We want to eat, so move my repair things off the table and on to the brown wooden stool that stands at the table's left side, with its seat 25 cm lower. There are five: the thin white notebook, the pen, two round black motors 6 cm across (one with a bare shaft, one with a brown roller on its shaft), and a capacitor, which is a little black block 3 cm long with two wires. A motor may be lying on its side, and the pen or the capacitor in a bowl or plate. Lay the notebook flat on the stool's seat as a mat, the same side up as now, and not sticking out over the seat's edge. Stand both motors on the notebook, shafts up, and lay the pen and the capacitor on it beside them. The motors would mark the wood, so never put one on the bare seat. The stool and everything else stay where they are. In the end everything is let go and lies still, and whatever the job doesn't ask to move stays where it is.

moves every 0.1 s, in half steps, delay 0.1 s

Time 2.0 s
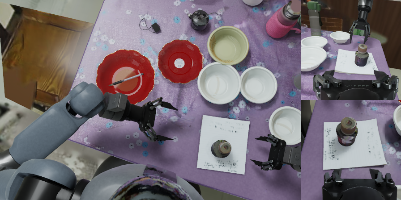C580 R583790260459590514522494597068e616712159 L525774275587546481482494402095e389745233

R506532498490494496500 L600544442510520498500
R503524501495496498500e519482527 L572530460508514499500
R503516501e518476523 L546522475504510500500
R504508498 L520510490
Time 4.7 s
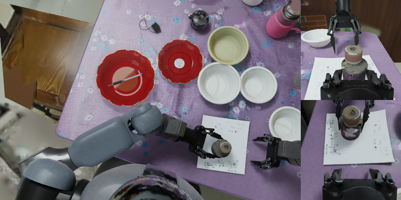C580 R584797259461592507517500598068e624705167 L562793259584547474469501405058e418762239

L502466499
L503428501
L503400503
L505408502
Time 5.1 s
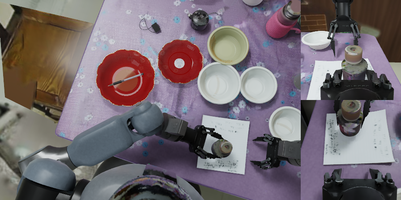C580 R584797259461592507517500598068e624705167 L561786259583549473470500405058e418762240

L506432500e513504501
L506464498e512504493
L506480500
L502492499
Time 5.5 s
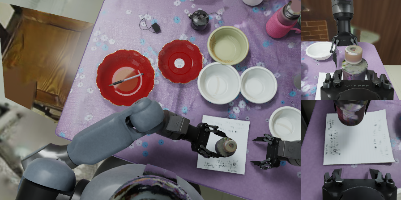C580 R584797259461592507517500598068e624705167 L562775259584548474469501405058e420763241

L502492499
L502492499
L502492499
L502492499
L503494501
L502496499
hold
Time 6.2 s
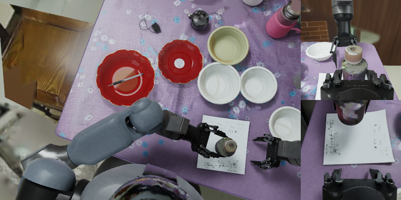C580 R584797259461592507517500598068e624705167 L562775259584547474469501405058e420763241

hold
R500504500
R500508500
R501508502
R500506500e509488511
R500504500e511482511
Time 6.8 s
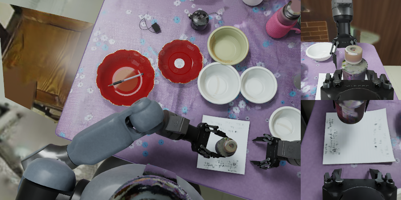C580 R584798259461592507517500598068e624705167 L562775259584547474469501405058e420763241

R501504497
R500504500
R500504500
R500506500
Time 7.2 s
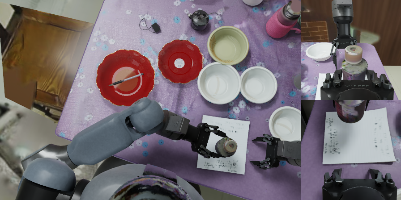C580 R584798259461592507517500598068e625703168 L562775259584547474469501405058e420763241

R500506500e506494509
R500500500
R500500500
hold
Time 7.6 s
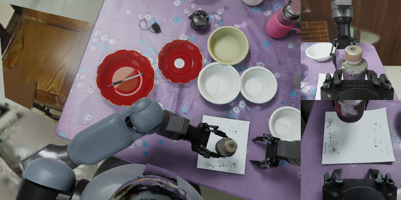C580 R584799260461592507517500599068e625702169 L562775259584547474469501405058e420763241

hold
hold
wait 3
R484500502 L491500515499500498490
R469500504 L481498527498500494490
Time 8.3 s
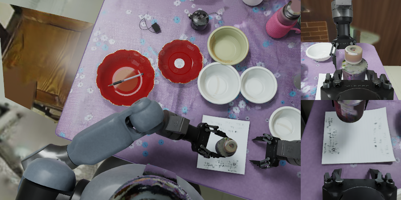C580 R584799260461592507518500598068e625703169 L562774259584547473469501405058e419763241

R450500505499498503500 L455502564499498492490
R441500509500496504500 L437500588497498488490
R435500509500496506500 L424502611497496486490
R437500509500496506500 L421502614494498485490
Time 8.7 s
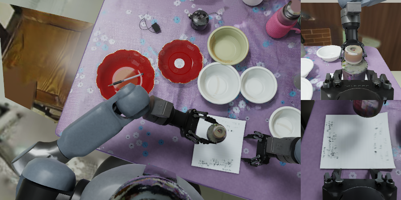C580 R575799262460592506517500599068e624708170 L553772272588538472469503405058e414760243

R438500506501498508500 L418504617495498487490
R438500506501498508500e494522513 L420502621497496486490e485488528
R500500500500500500500 L500500500500500500490
R500500500500500500500 L500500500500500500490
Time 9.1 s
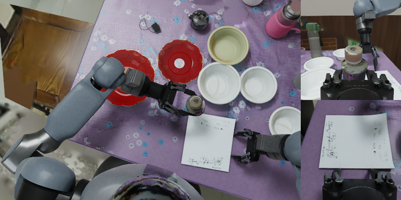C580 R567798263457590506515501599068e623713172 L539771292592529473471503404058e409758247

R517500510 L495482489499508492490
R486500503 L481508538
L497504503
hold
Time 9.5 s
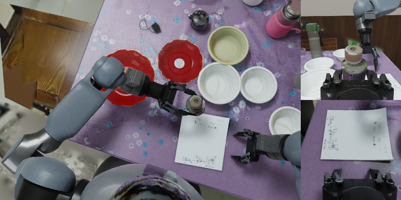C580 R568799263458591506516501599068e623712173 L539769291592527471469504405058e409758247

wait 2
R500498500 L489502511496498502490
R498496501 L479504524495496504490
R491496504 L452506556493494509490
R483496507 L430504578489492511490e462468544
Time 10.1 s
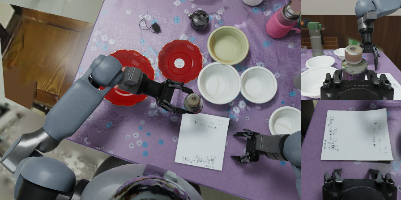C580 R568798263458591506516501599068e623712173 L536770293592528471470501405058e408756248

R475498508 L416504601488488513490e453458554
R471500509502498504500e502508514 L412508603487490516490
R467500509500498506500e502508514 L410506603486490514490
R467498509500498506500 L408506604484488515490
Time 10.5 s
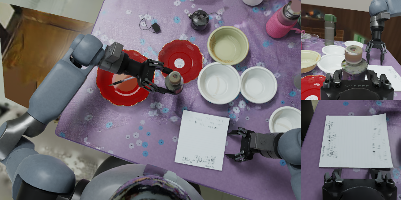C580 R563798265457590506516501599068e622715175 L520770311590534474476490404058e400749258

R461498509500498506500 L407510605486484514490e459448549
R460500508500498506500 L407508605492482512490e457442543
R458498508502498506500 L405516601499476513490
R457498507502498506500 L408514598504470509490
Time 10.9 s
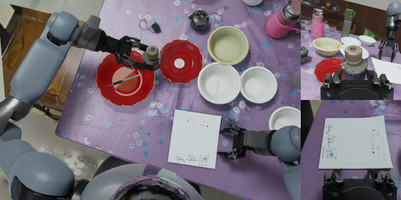C580 R555798267453588506515501599068e621719177 L502771332590540481488481403058e394741266

R455498507500496506500 L405512597509464507490
R458498508500496506500e497516519 L404514597512462508490e461474473
R458498508500498506500e499512518 L402514594512462508490e466478475
R460500508502498506500 L402512594514464507490
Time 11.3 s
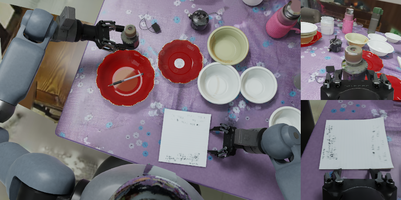C580 R547798268450586506513501599068e619724180 L484774352589545507514488402058e387736262

R455498507502498506500 L408520587513464506490
R458498508500498506500 L414526580511466506490
R458498508500496506500 L444540549507474506490
R460500508500498506500 L475548523505480502490
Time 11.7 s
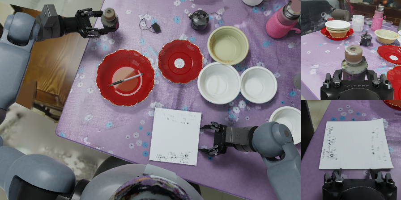C580 R539798269446584506511500599068e618728182 L467778368582547532537498407058e385736257

R459500506500498506500 L493560505504488500490
R459500506500498506500 L496564500503492503490
R460500508500498506500 L493550503502494504490
R460500508500498506500e492514518 L496538500e516520491
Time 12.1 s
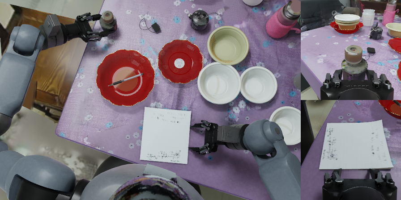C580 R530797270442582505510501600068e615732185 L465789370579547540545501411058e387740253

R459500506500498506500e492514518 L495522504e513516495
R461502505500498506500 L495512504
R458502504500498506500 L493504505
R460504503500498504500 L494504502
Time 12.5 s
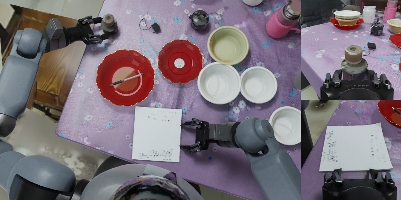C580 R522797272439579505508500600068e613736188 L466793370578547540545501411058e389742253

R458504502500498504500 L494504502
R458506502498498505500 L494504502
R460506501499498507500 L494504502
R462506502500498504500 L496504502
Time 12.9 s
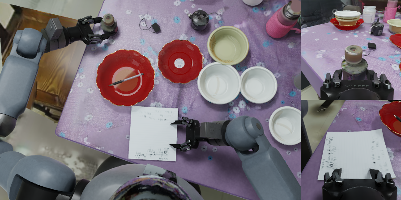C580 R513796273436576504507500600068e609740191 L465793370578547540545501411058e389742253

R466506501500498504500 L498504501
R468506500
R483506500
R495506498
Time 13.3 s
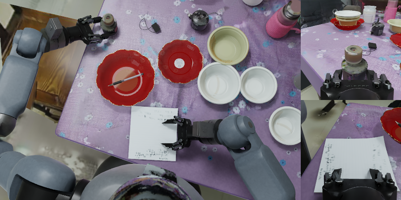C580 R507796273433574504506500600068e606743193 L465793370578547540545501411058e389742253

R502506499
R502506499
R502506499
R502506499
R502506499
R502506499
R504488498499500503500
R507472497
R533476497500498511500
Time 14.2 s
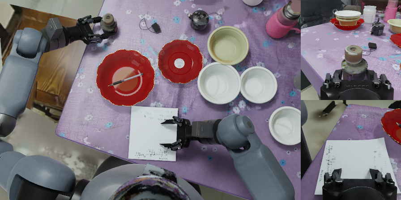C580 R507795273433574503506501600068e606743192 L465793370578547541545501411058e389742253

R554486495502498521500
R584508494499502524500
R589514492501502528500
R566528497499502518500
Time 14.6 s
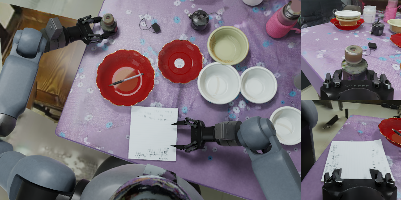C580 R519791271419559503503499600068e610738186 L465793370578547541545501411058e389742253

R536540498498502505500
R508520499
R504508498e505494502
hold
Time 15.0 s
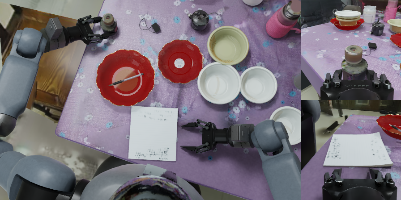C580 R524796271418557503504500600068e611737183 L465793370578547541545501411058e389742253

hold
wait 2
R501502502
R500504500
R500506500
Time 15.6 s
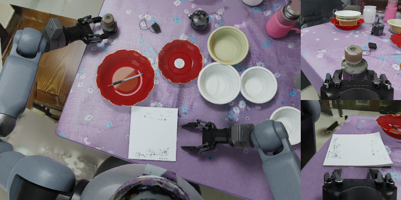C580 R524796271418557503504500600068e611736183 L465793370578547541545501411058e389742253

R500506500
R498506501
R498506501
R498504501e509492505
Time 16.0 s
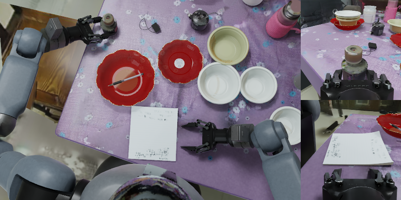C580 R524797271418557503504500600068e611736184 L465793370578547541545501411058e389742253

R500506500e511490506
R500500500
hold
hold
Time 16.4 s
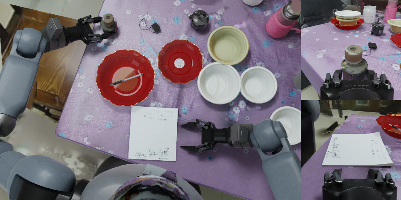C580 R523797271418557503504500600068e612735185 L465793370578547541545501411058e389742253

hold
hold
R497500499 L499502498500498500521
R494498500 L499502498500498500521
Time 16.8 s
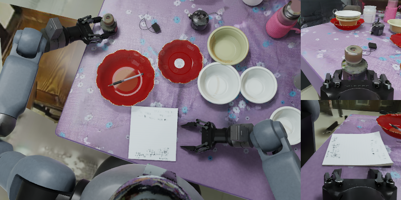C580 R523797271418557503504500600068e612735185 L465794371578547541546501411058e389742253

R483498500 L501500497500500500518
R475500502 L503492501501502497506
R466500501 L493478499
R462500502 L483464494
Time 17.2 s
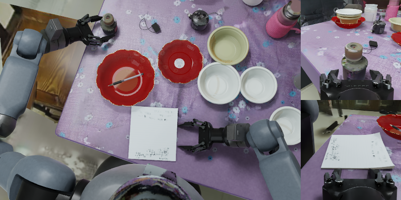C580 R520797271418558503504500600068e611736185 L464795370578548541546501411077e389742252

R458500502501496502500 L465444478501500497500
R456500503 L456434460498498496500
R458500502 L455444432490492485500
R458500502498498501500 L463454409481486473500
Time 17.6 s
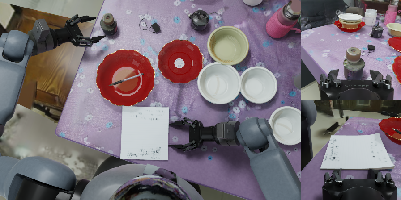C580 R512797272418557502503500600068e609740188 L456785365578546542549497413077e383738244

R455500501 L466472389474480467492
R457500500500496500500 L468472384473478466492
R457500500 L467476382472476464490e524504358
R458500502 L468472384472476464495e534496361
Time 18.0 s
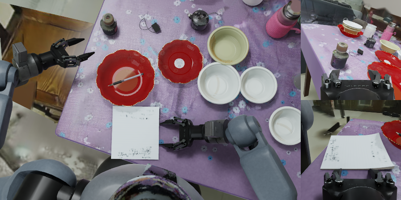C580 R504797273418557501501500600068e605744191 L448779344580536547558469425070e381736220

R457500500500496500500 L466470384472476464493
R457500500 L465468387472478464495
R457500500 L467474386472476464493
R457500500500498500500 L467476386472476464495
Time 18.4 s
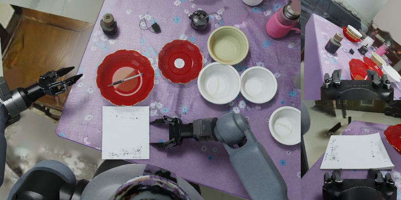C580 R496797273418557499499500600068e601748195 L440775321579526555558439446062e389732193

R457500500 L470482385472476464493e527420392
R457500500499496503500e468524513 L472486388472474464495e522404405
R459500499e468524513 L479502379478474466492
R460500501 L483506373482474466494
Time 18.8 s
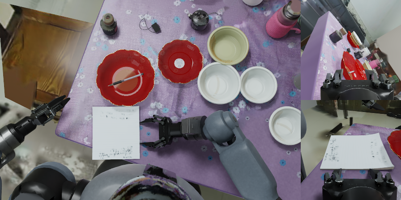C580 R487797274418557498497500600068e597751198 L433773298574518565546416471054e397718171

R459500499500498500500 L486516374486472467492e548424433
R457500500 L488524375492472469495e536430451
R458500502500498500500 L496536372491472471492
R457500500 L495538375491472471494
